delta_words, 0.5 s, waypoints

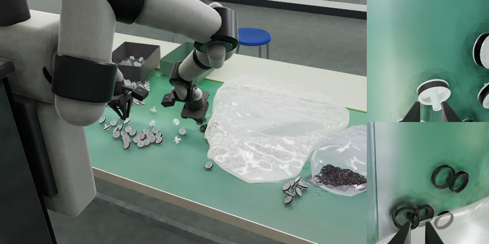R 55 654 1001, 21 90 39, 31 -44 84, 10. L -199 663 1036, 16 98 -7, -45 1 -89, 14. Camera 692, 0 55 83, 100 0 0

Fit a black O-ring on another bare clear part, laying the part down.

R right 4 down 23 away 10 cw 1 tipright 1 open 1 L left 2 up 33 away 2 tipaway 0 open 1
